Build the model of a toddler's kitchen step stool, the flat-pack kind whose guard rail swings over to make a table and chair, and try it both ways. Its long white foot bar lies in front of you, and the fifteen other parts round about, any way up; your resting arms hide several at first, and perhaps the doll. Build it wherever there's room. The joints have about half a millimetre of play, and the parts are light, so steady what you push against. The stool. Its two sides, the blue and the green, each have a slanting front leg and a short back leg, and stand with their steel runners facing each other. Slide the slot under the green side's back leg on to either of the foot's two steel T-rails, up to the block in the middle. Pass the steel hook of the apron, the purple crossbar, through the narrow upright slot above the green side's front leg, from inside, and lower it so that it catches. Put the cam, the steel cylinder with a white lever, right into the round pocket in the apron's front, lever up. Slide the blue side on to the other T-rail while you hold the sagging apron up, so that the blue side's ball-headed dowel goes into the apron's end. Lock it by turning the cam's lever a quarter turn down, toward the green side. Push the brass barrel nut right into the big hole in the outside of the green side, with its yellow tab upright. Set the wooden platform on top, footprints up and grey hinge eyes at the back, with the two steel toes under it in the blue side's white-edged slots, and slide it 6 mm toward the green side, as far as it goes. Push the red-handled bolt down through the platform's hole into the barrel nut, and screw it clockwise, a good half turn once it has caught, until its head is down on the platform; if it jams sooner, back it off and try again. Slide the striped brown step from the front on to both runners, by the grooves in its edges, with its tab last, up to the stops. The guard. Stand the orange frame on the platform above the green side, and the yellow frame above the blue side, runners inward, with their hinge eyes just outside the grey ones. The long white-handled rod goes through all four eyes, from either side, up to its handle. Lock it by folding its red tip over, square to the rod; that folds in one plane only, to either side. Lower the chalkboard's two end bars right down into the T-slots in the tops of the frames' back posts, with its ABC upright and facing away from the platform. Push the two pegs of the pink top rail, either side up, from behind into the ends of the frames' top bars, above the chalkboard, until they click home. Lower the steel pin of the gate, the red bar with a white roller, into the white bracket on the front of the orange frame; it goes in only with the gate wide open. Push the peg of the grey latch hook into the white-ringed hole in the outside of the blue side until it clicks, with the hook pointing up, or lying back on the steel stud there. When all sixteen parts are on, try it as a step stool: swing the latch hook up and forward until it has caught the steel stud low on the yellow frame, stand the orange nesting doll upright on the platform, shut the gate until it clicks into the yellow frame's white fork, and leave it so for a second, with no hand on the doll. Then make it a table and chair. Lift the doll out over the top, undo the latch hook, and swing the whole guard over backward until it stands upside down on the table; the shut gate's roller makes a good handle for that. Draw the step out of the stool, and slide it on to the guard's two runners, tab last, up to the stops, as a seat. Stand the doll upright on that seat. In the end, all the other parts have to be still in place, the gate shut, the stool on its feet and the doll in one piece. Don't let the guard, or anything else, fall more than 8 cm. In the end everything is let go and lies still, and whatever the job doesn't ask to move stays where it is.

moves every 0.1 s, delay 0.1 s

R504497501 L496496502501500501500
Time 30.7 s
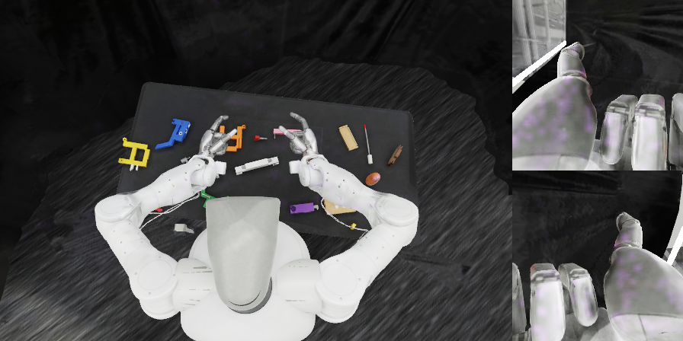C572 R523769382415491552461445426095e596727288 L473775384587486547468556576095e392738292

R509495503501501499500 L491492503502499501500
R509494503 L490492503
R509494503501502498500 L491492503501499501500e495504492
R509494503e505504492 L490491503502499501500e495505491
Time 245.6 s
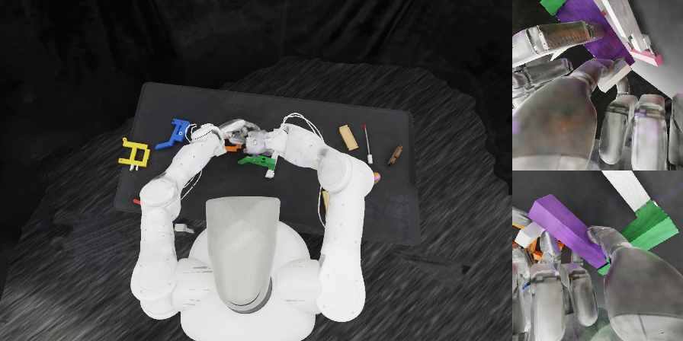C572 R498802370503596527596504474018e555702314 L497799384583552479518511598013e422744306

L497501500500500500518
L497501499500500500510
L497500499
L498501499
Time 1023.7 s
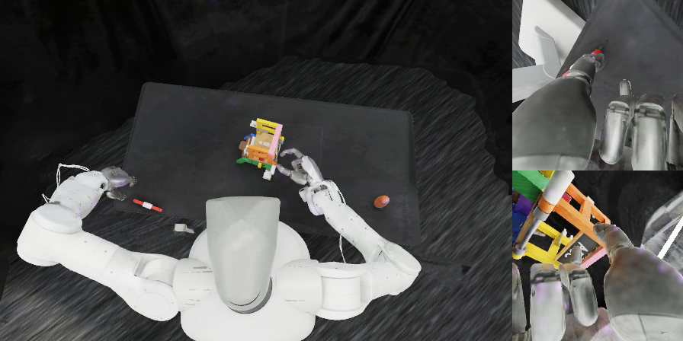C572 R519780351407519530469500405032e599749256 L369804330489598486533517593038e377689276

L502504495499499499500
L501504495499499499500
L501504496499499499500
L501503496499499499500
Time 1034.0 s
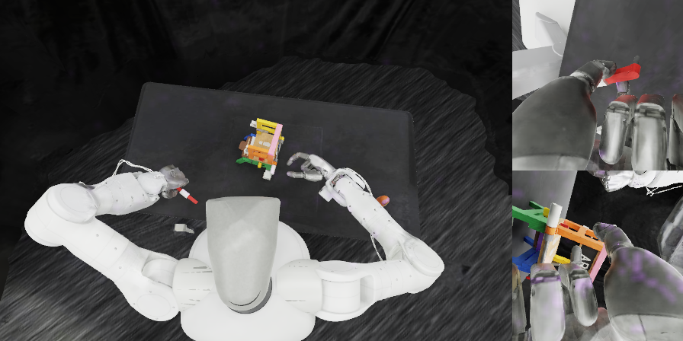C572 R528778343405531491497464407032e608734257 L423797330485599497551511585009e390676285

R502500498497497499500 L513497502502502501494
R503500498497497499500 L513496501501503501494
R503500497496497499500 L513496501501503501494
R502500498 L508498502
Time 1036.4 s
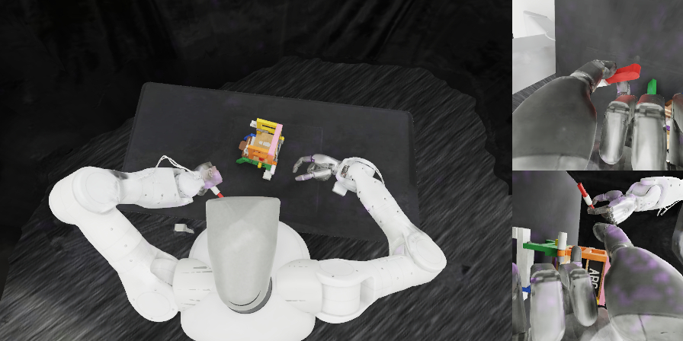C572 R534778337412529462514439422032e608731262 L454789332480597511565505576009e404672295

R502499498496498499500 L513496502501502501494
R503500497496497499500 L513497502502502501494
R503500497497497499500 L514497502502502500494
R502500498497497499500 L514497501501503500494
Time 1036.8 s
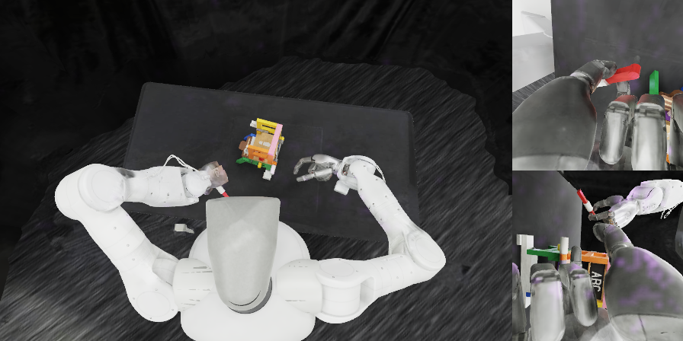C572 R535778336414528457516435426032e608731263 L459788332479597514567504574009e407671296

R502499498496497499500 L513496501501503501494
R502499498496497500500 L513496502
R502500499 L508498502
R501500498498499499500e501495504 L508498501501502501494
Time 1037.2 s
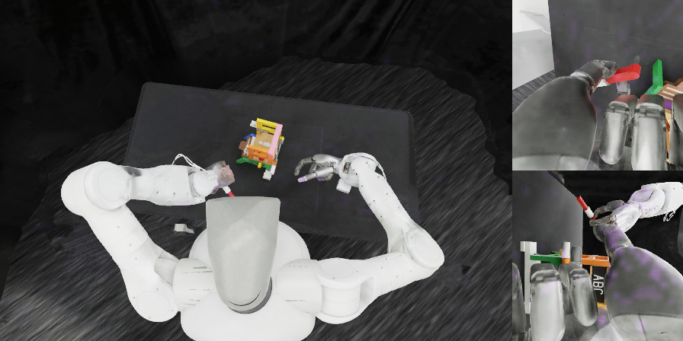C572 R536777335416527452518431430032e608731264 L465787333479597515570504572009e410671298

R502500498497498499500e501494505 L512497501502503501494
R503500499497498499500 L513497502502502501494
R502500498497497499500 L513497502501502501494
R502500497497497499500 L514496502501502501494
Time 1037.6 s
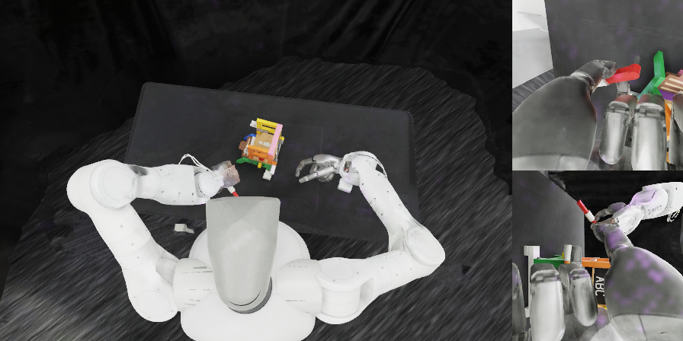C572 R537777335418526449519428433032e608730266 L469785333478596518572503570009e413670299

R502499498497498500500 L514496502502502501494
R502500498497498500500 L513496502502502501494
R502500498497498499500 L513497501501502501494
Re501494505 L508498501
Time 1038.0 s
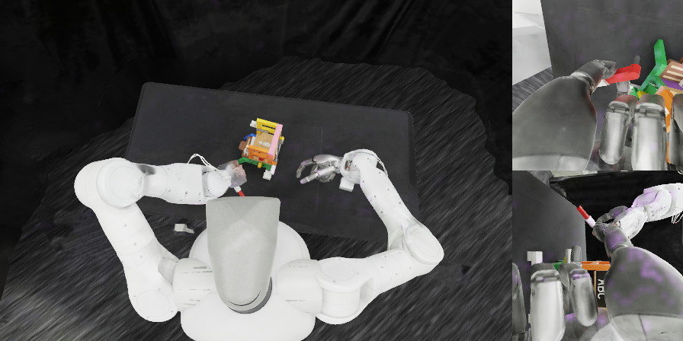C572 R538777333420524445521425437032e607730267 L475784334477595521574503567009e417670300

Re501493504 L508498501501502500494
R501499500499499500500 L512497502502502500494
R501500499 L514496502502502501494e514496502
L513496502501502501494e515496501
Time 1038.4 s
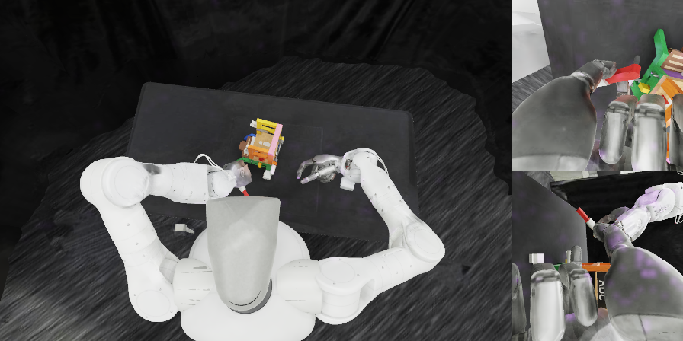C572 R538777333421523443522424439032e607729268 L480783334478595523576502565009e420669301

R501500499499499500500 L514496502501503501494
R501500499499498500500 L514496502501503500494
R501500499499499499500 L513497502502502501494
R501500499498499499500e501492505 L513497501502502501494
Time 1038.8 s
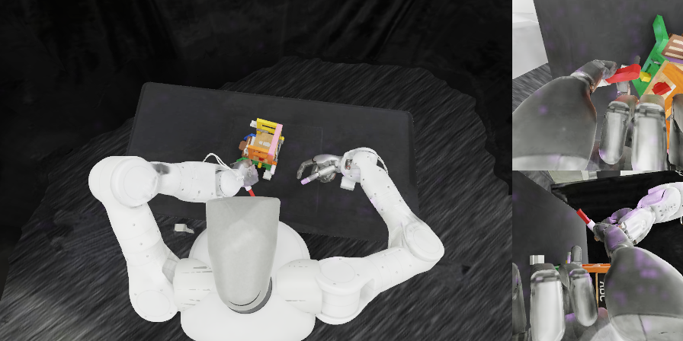C572 R538777333422523442522423440032e607729269 L485781335477594525578502563009e425668302

Re501492505 L509498501
L509498501501502500494
L512497501
L513496502501502501494
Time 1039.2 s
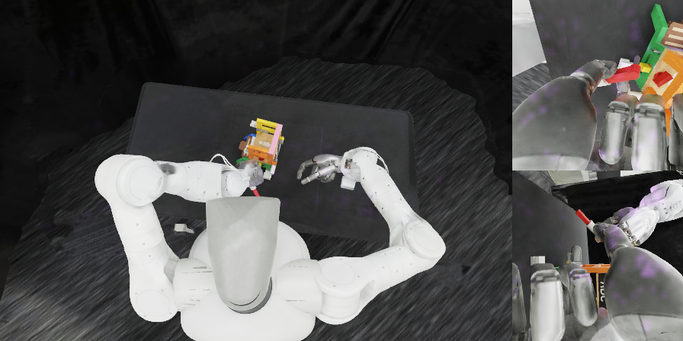C572 R538777333422522441522423441032e607727269 L490780335478593528579501561009e428668302

L513496502501503501494
L514497501501503501494e502505504
L514497501501502501494e501507505
L513496502502502501494
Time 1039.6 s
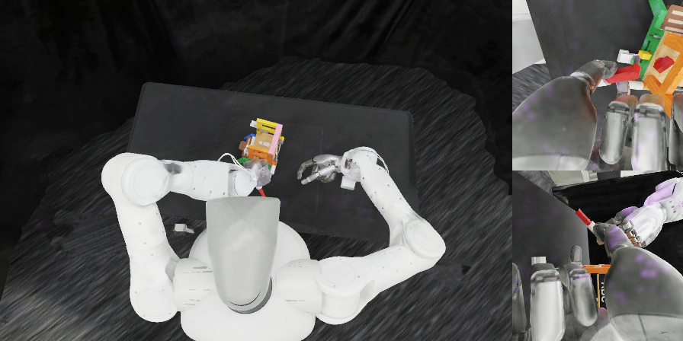C572 R538777333422522441522422441032e607727270 L496779335477593530582502558009e431669303

Re501493503 L513496502502502501494
Re501492503 L508498501
L509498501501502500494e498507504
L512497502e498509506
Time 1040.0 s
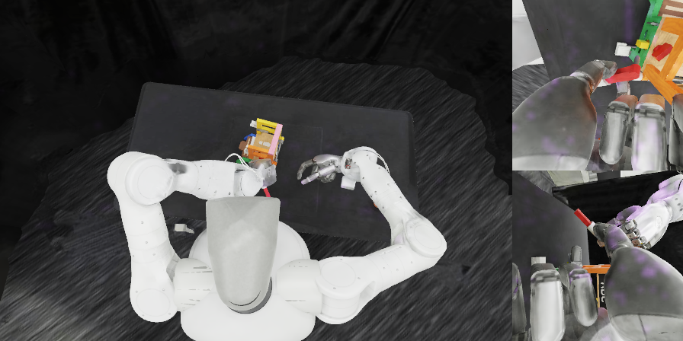C572 R538777333422522441522422441032e607725271 L500777335477592532583501556009e433670304

L513497502501502500494
L513497502502502501494
L514496501502503501494
L514496501e501508505
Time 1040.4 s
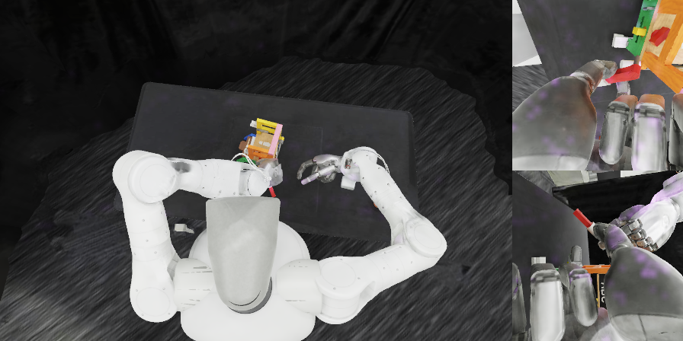C572 R538777333423522441522422441032e607725271 L506776336478591535585501553009e435672305

L514497502501502501494e499511507
L513497502501502501494
Re501493503 L508498501
Re501493503 L508498501501502500494
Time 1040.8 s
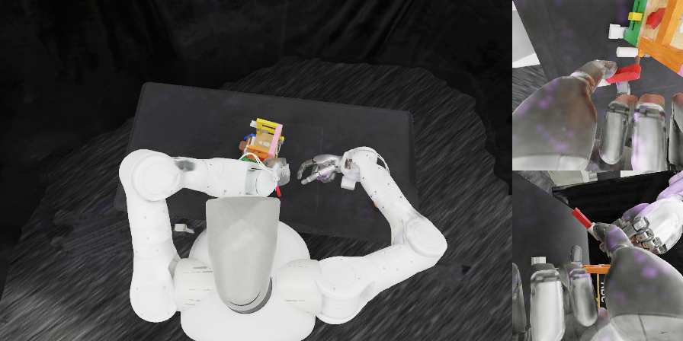C572 R538777333422522441522422441032e607725271 L511775337478590537586501551009e436675307

L511497501501502501494e500510505
L512497501501502501494e499512507
L510498501501502500494
L509497501
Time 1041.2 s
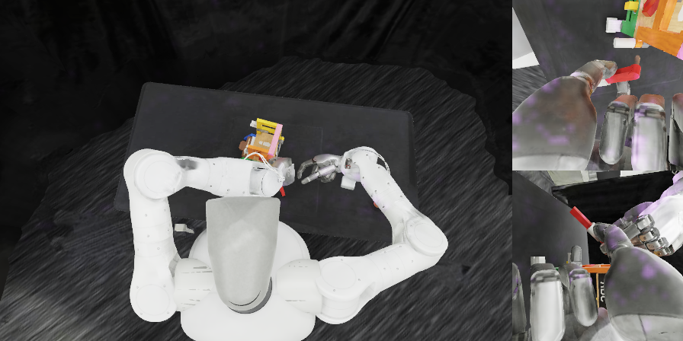C572 R538777333422522441522422441032e608724271 L515773337478590538588501548009e437678309

L509498501501501501494
L508498501501501501494e499511505
L507498500e495513506
L505499501501501500494
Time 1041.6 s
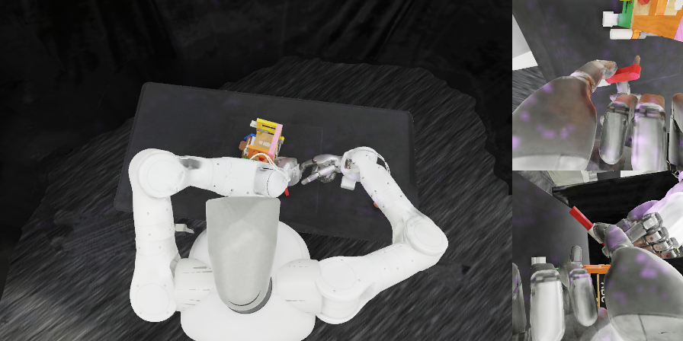C572 R538777333423522441522422441032e608723272 L519773337478589540588501547009e438680310

Re500494503 L505499501
Re500493503 L505499501
L505499501500501500494e496510504
L504499500e494512505
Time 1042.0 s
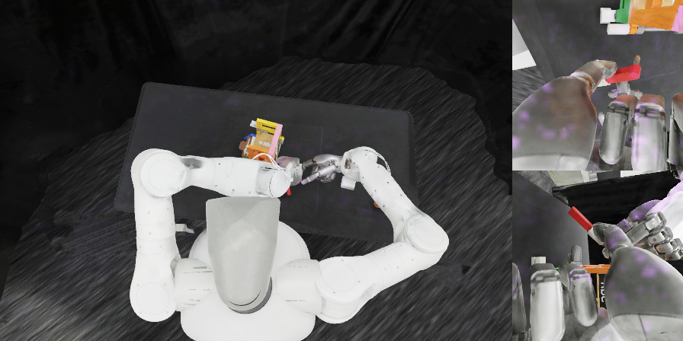C572 R538777333422522441522422441032e608722272 L521772337478588541589501545009e439681310

L503499501
L504499501501501500494
L504499500
L503499500e497509503
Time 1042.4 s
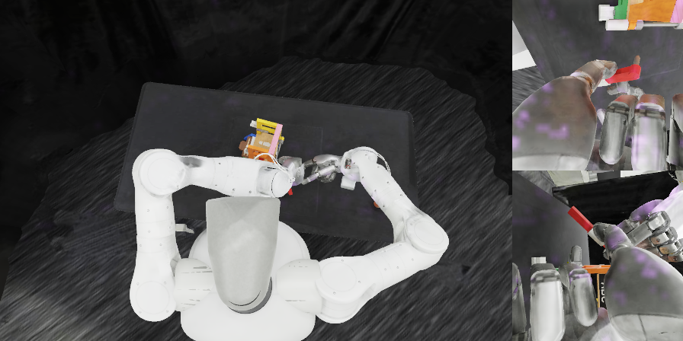C572 R538777333423522441522422441032e608722272 L523772337478588542590501545009e438684312

L503499501e496512504
L503499501500501500494
L504499501
L504499501
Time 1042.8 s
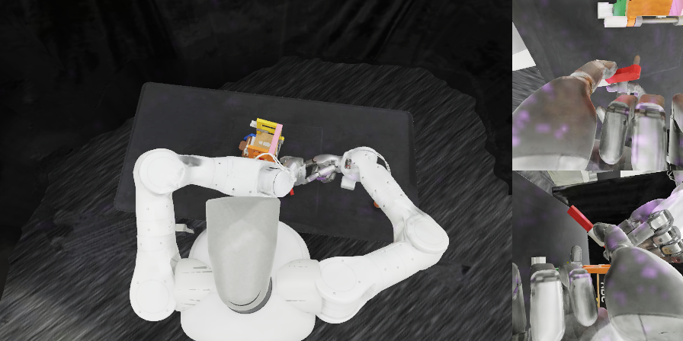C572 R538777333422522441522422441032e608721272 L524771337479588542590501544009e437687313

Re500494503 L504499501e499509503
Re500493503 L503499500501501501494e498510503
hold
hold
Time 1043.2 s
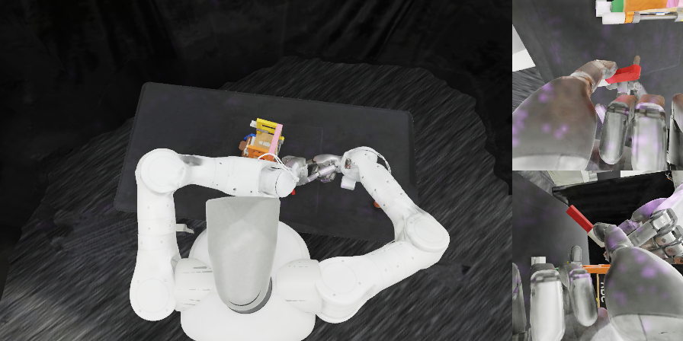C572 R538777333422522441522422441032e608720273 L525771337478588543590501543009e438689313

hold
hold
hold
hold
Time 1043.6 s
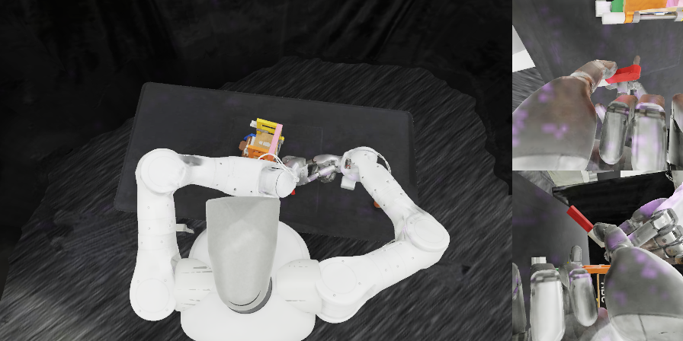C572 R538777333423522441522422441032e608720273 L525771338478588543590501543009e438689313

hold
R499501497500502502500
R498502495499504504500
R495503493498502502500
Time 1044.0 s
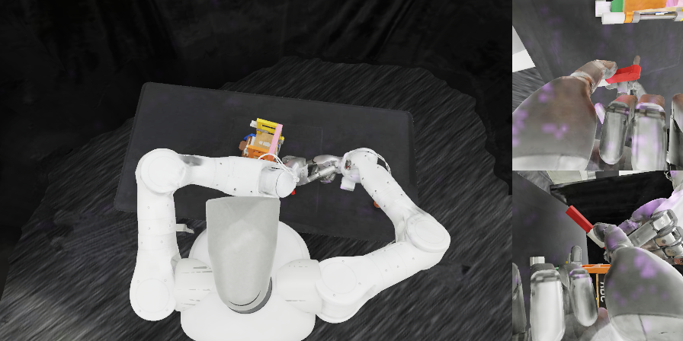C572 R538777332421521443523423441032e608720272 L525771338478588543590501543009e438689313

R493503494
R493503494500501500500
R494502494
R496502495
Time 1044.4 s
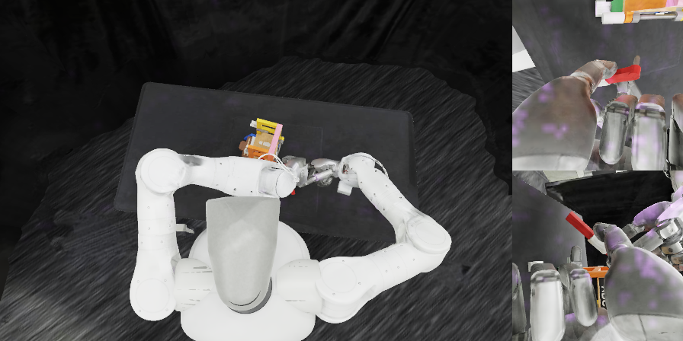C572 R535778330419519444523423441032e609720271 L525771338478588543590501543009e438689313

R496502496499500501500
R497502497
R497501498
R496501497
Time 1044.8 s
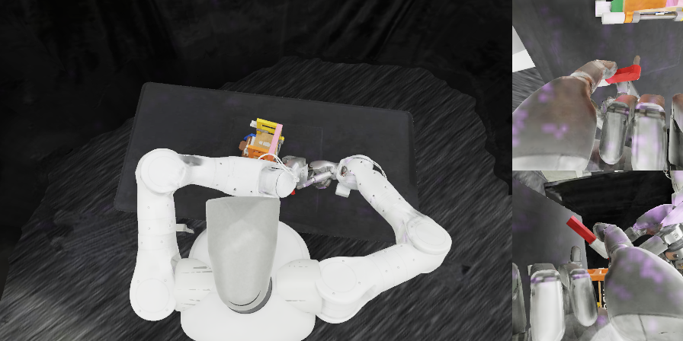C572 R534779329419518444523422441032e609720271 L525771338478588543590501543009e438689313

R496501497
R497501497
R497501497
R497502497
